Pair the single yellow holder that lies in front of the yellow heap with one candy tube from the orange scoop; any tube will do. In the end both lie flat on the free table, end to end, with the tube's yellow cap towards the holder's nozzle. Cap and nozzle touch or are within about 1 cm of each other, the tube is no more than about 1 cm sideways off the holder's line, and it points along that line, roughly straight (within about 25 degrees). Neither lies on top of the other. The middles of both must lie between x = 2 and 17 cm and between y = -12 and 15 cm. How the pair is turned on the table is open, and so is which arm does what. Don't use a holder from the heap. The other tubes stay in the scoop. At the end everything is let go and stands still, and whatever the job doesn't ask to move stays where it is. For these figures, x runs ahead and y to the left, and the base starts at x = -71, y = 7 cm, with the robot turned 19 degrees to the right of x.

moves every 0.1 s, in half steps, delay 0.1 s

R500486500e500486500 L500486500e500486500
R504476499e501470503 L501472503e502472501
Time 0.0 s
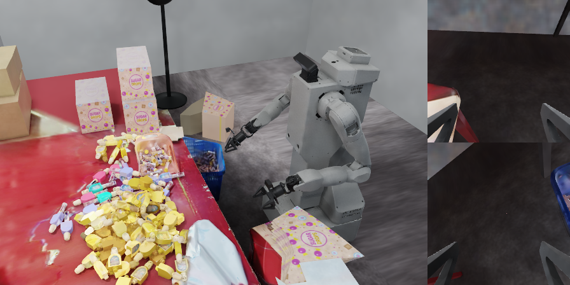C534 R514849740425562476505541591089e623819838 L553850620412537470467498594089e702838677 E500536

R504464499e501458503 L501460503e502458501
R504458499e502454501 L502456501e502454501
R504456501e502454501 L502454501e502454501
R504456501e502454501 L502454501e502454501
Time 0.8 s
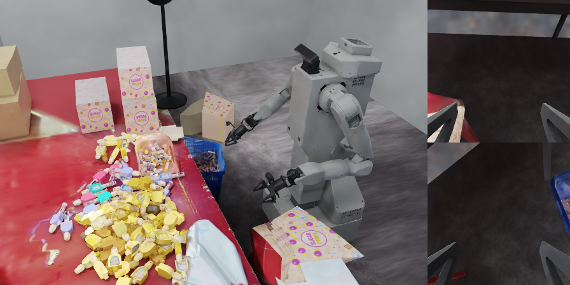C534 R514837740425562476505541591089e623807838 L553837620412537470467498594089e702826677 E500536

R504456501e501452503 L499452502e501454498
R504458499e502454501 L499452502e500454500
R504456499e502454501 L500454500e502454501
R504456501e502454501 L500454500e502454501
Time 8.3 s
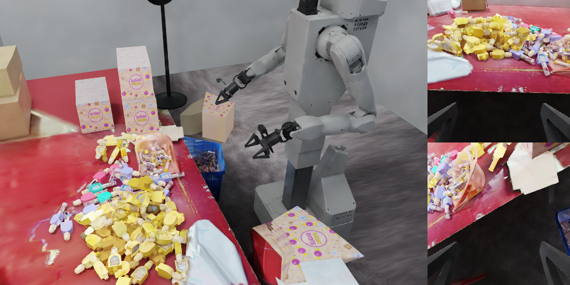C534 R499762736425562476505541591089e608733833 L538763615412537470467498594089e687751672 E500536

R500496500 L500496500 B519500500
L500496500 B519500500
B519500500
R500496500 L500496500 B519500500
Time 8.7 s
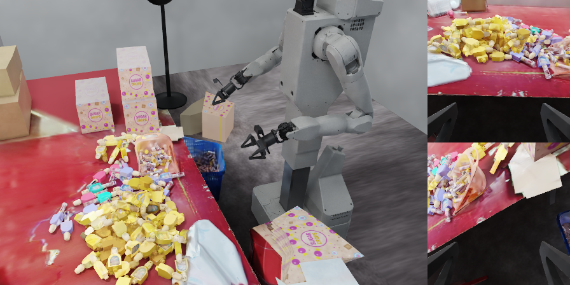C534 R494762734425562476505541591089e602733832 L533763613412537470467498594089e681751671 E500536

B519500500
R500496500 B519500500
B519500500
L500496500 B519500500
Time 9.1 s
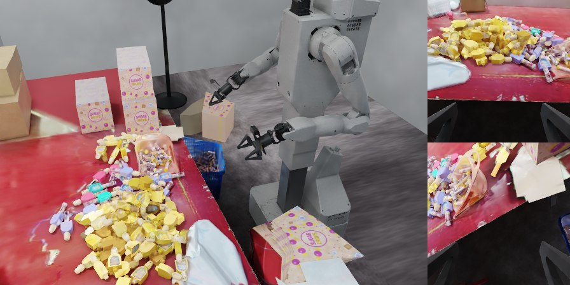C534 R490762732425562476505541591089e598733830 L528763612412537470467498594089e677751669 E500536

R500496500 L500496500 B519500500
B519500500
B519500500
B519500500
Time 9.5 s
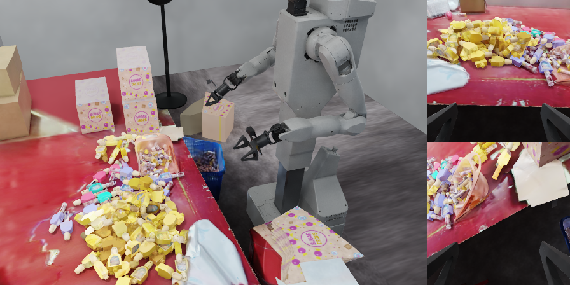C534 R486762731425562476505541591089e594733829 L524763611412537470467498594089e673751668 E500536

B519500500
L500496500 B519500500
B519500500
B519500500
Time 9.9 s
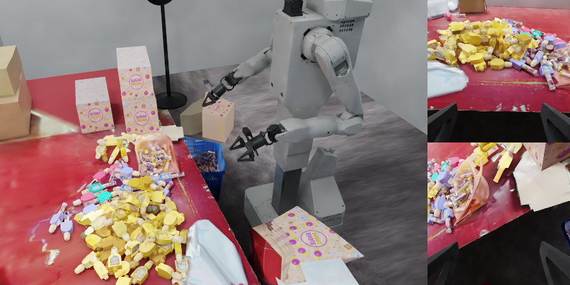C534 R481762730425562476505541591089e589733828 L519763609412537470467498594089e668751666 E500536

B519500500
B519500500
L500496500 B519500500
B519500500
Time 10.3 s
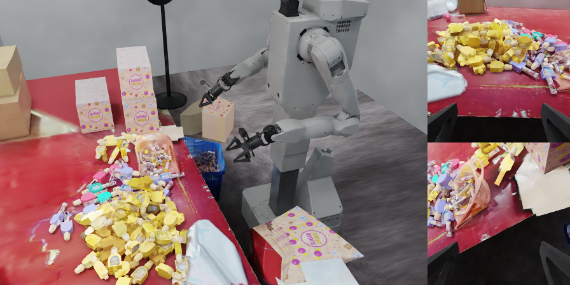C534 R477762728425562476505541591089e585733826 L515763608412537470467498594089e664751665 E500536

B519500500
B519500500
B519500500
B519500500
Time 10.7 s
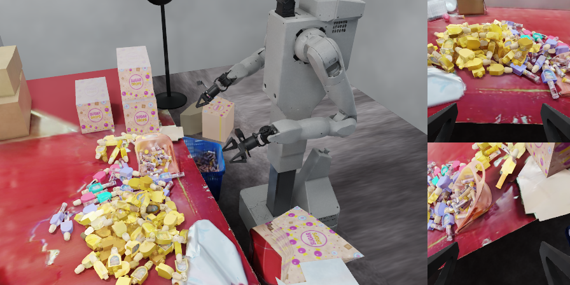C534 R471762727425562476505541591089e579733825 L510763606412537470467498594089e658751664 E500536

R500496500 B519500500
B519500500
B519500500
R500496500 B519500500
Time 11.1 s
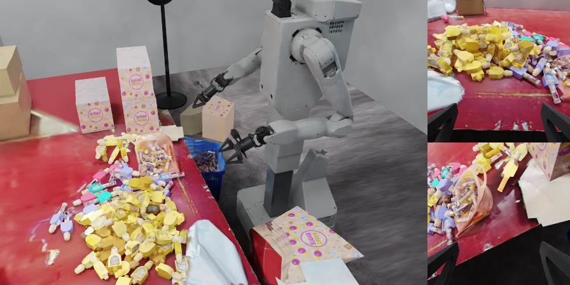C534 R467762725425562476505541591089e575733823 L506763605412537470467498594089e654751662 E500536

L500496500 B519500500
B519500500
L500496500 B519500500
B519500500
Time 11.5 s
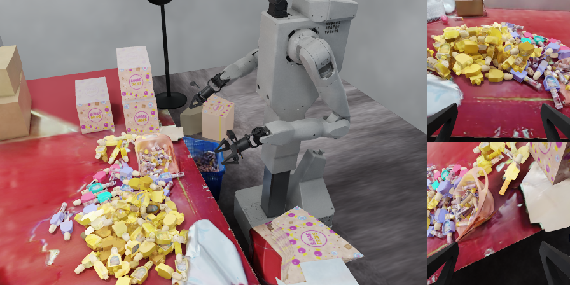C534 R462762724425562476505541591089e570733822 L501763603412537470467498594089e649751661 E500536

B519500500
B519500500
B519500500
B519500500
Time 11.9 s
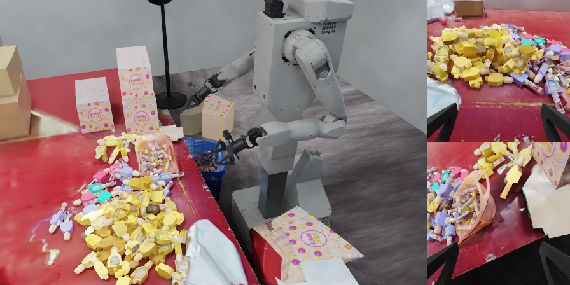C534 R458762722425562476505541591089e566733820 L497763602412537470467498594089e645751659 E500536

B519500500
L500496500 B519500500
B519500500
B519500500
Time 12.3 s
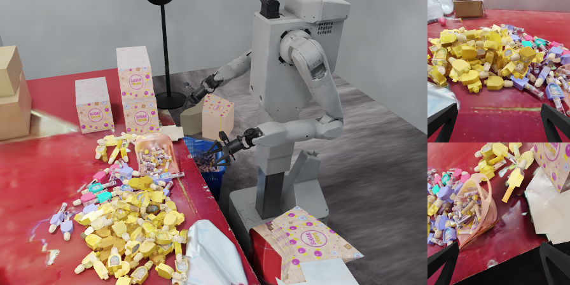C534 R454762721425562476505541591089e562733819 L492763601412537470467498594089e641751658 E500536

B519500500
L500496500 B519500500
B519500500
B514500500
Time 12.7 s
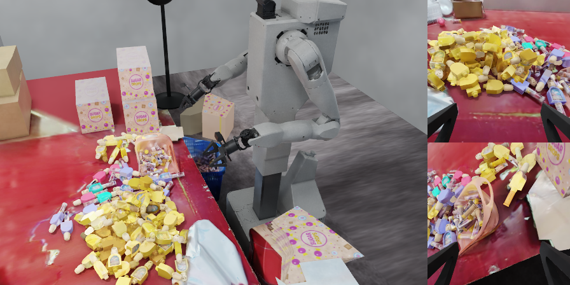C534 R449762719425562476505541591089e557733817 L487763599412537470467498594089e636751656 E500536

B509500500
R500496500
hold
hold
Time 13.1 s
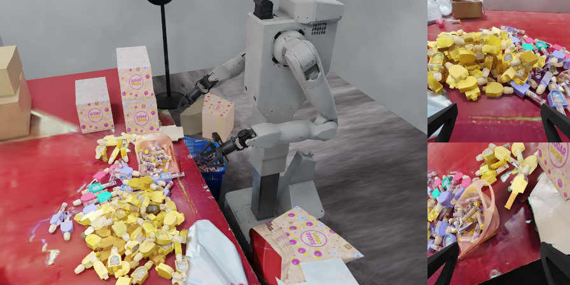C534 R446762719425562476505541591089e554733817 L485763598412537470467498594089e633751656 E500536

hold
R496498492504492501460 L494500498497504497474
R494502486506484500460 L490504497494510492474
R484506476513472500460 L482510490488518486486
R474504471516464501481 L475514486485524483500
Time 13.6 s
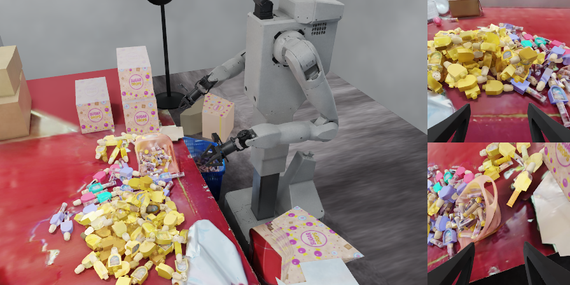C534 R446764716428563472498539592046e551732817 L484764598412540473471501596061e633752651 E500536

R467502466518456504500 L468516481479528479500
R463502465520454504500e428478502 L464518480478530478500
R463504465522454505500e426480495 L462520480476534476500
R462502463520454504500 L464518476476534476500
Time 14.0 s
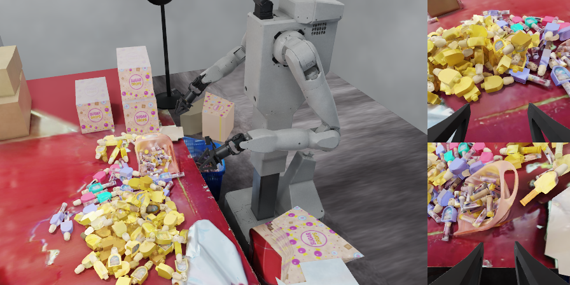C534 R442767709439568459468526591034e539728819 L479769596415550485491515598062e630753631 E500536

R462502461520452502500 L462518475475534473500e458476354
R460502462522452503500 L460522473475536473500e449468351
R457502463523450505500e400462483 L459522470473538473500e440460353
R457504457524446503500e389454479 L458522466472538470500e433454355
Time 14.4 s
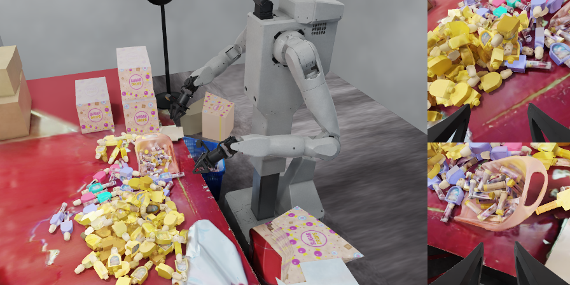C534 R439770701452573451444517581034e527726817 L473774595420560494513526596062e625750610 E500536

R456506453526438504500e377448471 L457522463470538469500e423448360
R449506450530432503500e365440461 L456518461471538472500e418442369
R444510446532426504500e353432449 L455514456471536472500e414440382
R441512441537418503500e340422437 L455514456471536472500e409440398
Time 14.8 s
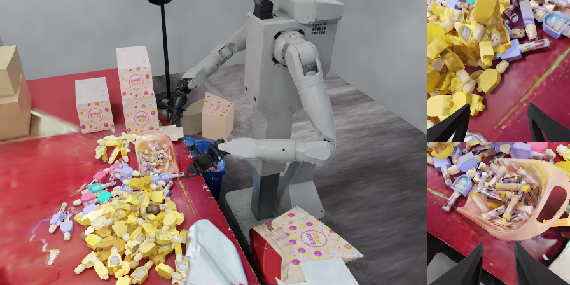C534 R436772693465577447424510564034e513721814 L467781593434575504544535583062e612743586 E500536

R436516436541410503500e326412420 L447522456471536472500e398444413
R430520430545402504500e311404400 L439532455471538472500e384448428
R421528418549394503500e299396373 L435538454470542469500e376450440
R414534408555386505500e287388344 L434542452467546466500e367450449
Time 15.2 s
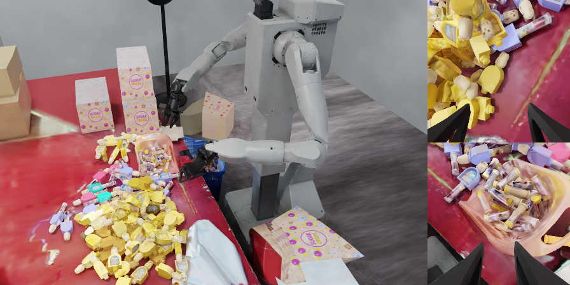C534 R433774687475580446412505547034e502717809 L461787589446584505563537568062e598736574 E500536

R413542405560378504500e284382320 L434542452465548464500e362452458
R408548406563370505500e283376299 L434544450462550461500e359452468
R408552414567366507500e289372286 L440542452462550461500e363454475
R408554425573360508500e299374275 L447538456464550461500e368458485
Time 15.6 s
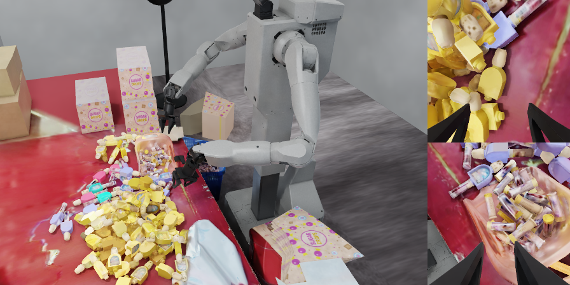C534 R431778679486583446404503529034e492715802 L456793588457590504578534553062e586732570 E500536

R412560439570370510500e324388282 L452538460470540469500e390470497
R416562453568382511500e347402294 L453536468478528478500e412482508
R422558469563400512500e374420315 L461528477487514489500e439492512
R426552481555418511500e402438341 L471514491
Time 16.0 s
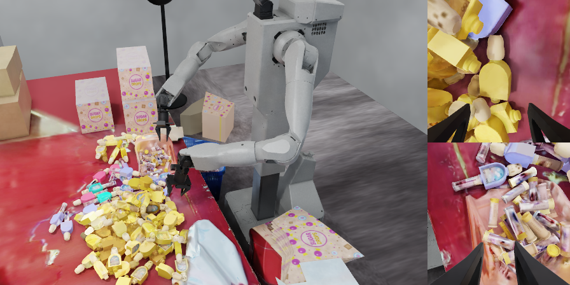C534 R429785670500587451400500500034e480711789 L451802582474596497592526530062e571729569 E500536

R435532492545440510500e428448376 L490504505
R445508495531462510500e451460415 L499502497
R464486489513484506500e476476457
R485480487
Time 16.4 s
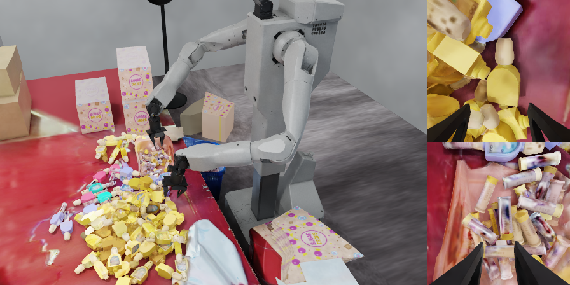C534 R422794669509597476406501466034e469704770 L446804582474596496592526528062e566729571 E500536

R497496503 L500496500
R502502507 L498496499
R503500503 L498496499
L500496500
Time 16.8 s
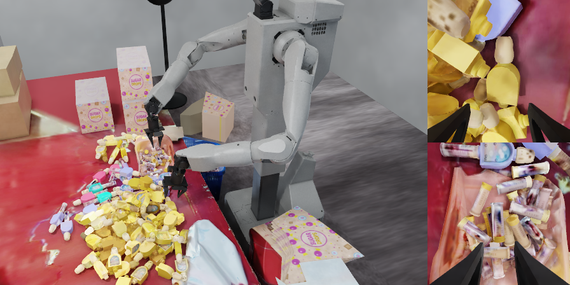C534 R420791666509596475406499465034e467703768 L447804581474596496592526528062e566729571 E500536

R500496500 L500496500
R500496500 L499496502
R500496500 L500496500
R500496500 L500496500
R500496500 L500496500
R498496499 L500496500
R501510496500498500500 L501508498
R502526492500496500500 L501520498
R505548491500494500500 L502536494
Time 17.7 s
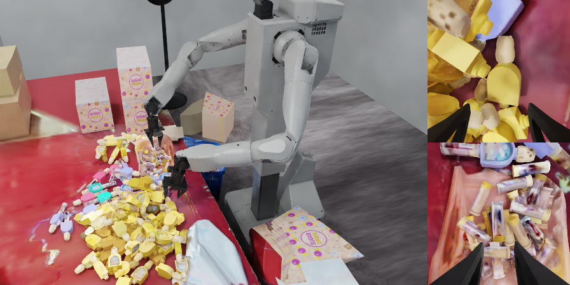C534 R419792667509596475407499464034e468704767 L446805580473596495592527528062e566730571 E500536

R514562483500490500500 L503546499
R515558480500492500500 L499546502
R510550480e517534468 L497540503
R505536485e516530476 L493526502
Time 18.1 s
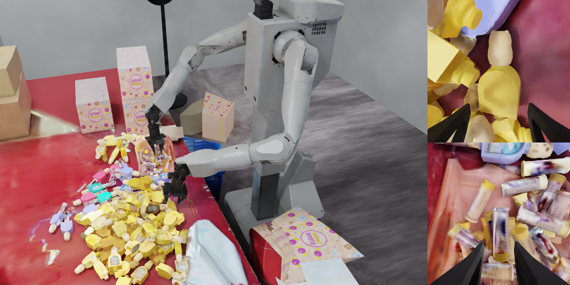C534 R421804665510597476409500459034e469708762 L446814579474596496592526528062e565732574 E500536

R507530490 L493520502
R507522492 L494514500
R501516492 L496514501
R498508493 L498508499
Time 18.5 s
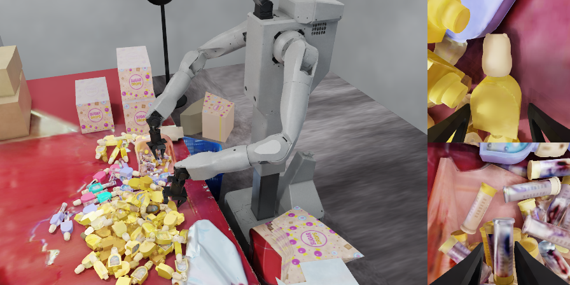C534 R422810664511597476409500459034e471713759 L446819580474597496592526529062e563733577 E500536

R500502494 L498502499
R499498496499500502495 L498498499500500500495
R497496497499500502495 L498498499500500500495
R499498497499500502492 L500498500500500500492
